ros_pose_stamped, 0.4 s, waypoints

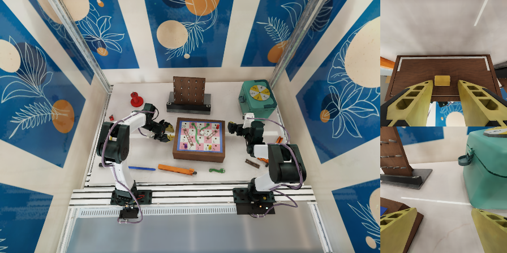R 381 -273 90, 89 20 -42, 16 -98 -13, 93. L 319 110 69, -7 -72 -69, 99 -10 0, 43. Camera -146 7 973, 50 0 -87, -2 -100 -1
right_pose: {position: {x: 0.3805, y: -0.2728, z: 0.0904}, orientation: {x: -0.842, y: -0.030, z: -0.529, w: 0.099}}
right_gripper: {position: 0.0930}
left_pose: {position: {x: 0.3185, y: 0.1100, z: 0.0694}, orientation: {x: 0.682, y: 0.615, z: -0.293, w: 0.266}}
left_gripper: {position: 0.0428}

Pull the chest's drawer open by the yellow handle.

right_pose: {position: {x: 0.3807, y: -0.2727, z: 0.0907}, orientation: {x: -0.842, y: -0.031, z: -0.529, w: 0.099}}
left_pose: {position: {x: 0.3150, y: 0.1068, z: 0.0593}, orientation: {x: 0.683, y: 0.614, z: -0.296, w: 0.263}}
left_gripper: {position: 0.0439}
